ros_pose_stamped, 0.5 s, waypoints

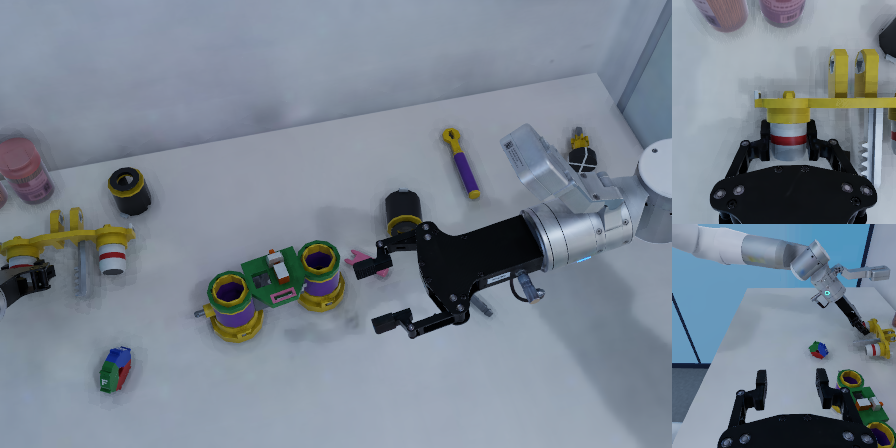R 459 -99 218, -7 98 -17, 100 7 0, 46. L 666 274 32, 68 -4 -74, -5 -100 1, 30. Camera 205 -3 744, 53 -12 -84, -21 -98 0
right_pose: {position: {x: 0.4591, y: -0.0992, z: 0.2182}, orientation: {x: -0.522, y: -0.560, z: -0.440, w: 0.469}}
right_gripper: {position: 0.0461}
left_pose: {position: {x: 0.6661, y: 0.2736, z: 0.0319}, orientation: {x: 0.932, y: -0.020, z: 0.363, w: 0.012}}
left_gripper: {position: 0.0299}

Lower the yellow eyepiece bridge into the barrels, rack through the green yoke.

right_pose: {position: {x: 0.4565, y: -0.0835, z: 0.2153}, orientation: {x: -0.521, y: -0.562, z: -0.438, w: 0.470}}
right_gripper: {position: 0.0456}
left_pose: {position: {x: 0.6110, y: 0.1804, z: 0.0928}, orientation: {x: 0.851, y: -0.207, z: 0.444, w: 0.188}}
left_gripper: {position: 0.0000}
